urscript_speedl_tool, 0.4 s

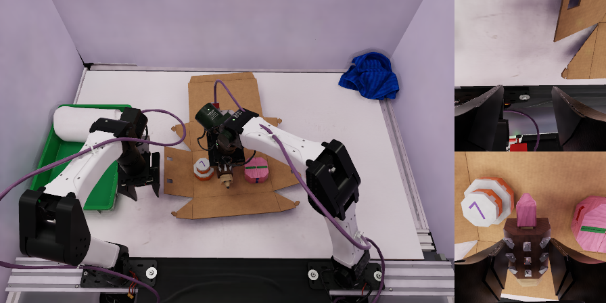R -14 855 479, -13 93 33, 98 8 17, 46. L -227 835 374, 10 99 1, 99 -10 11, 59. Camera 943, 0 85 52, 100 0 0

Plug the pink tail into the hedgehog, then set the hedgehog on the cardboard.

speedl(in_tool([0.002, -0.001, 0.004, -0.03, 0.03, -0.01]), a=5) # right
rq_move(251) # right
speedl(in_tool([-0.001, 0.000, -0.001, 0.00, 0.00, 0.00]), a=5) # left
rq_move(92) # left
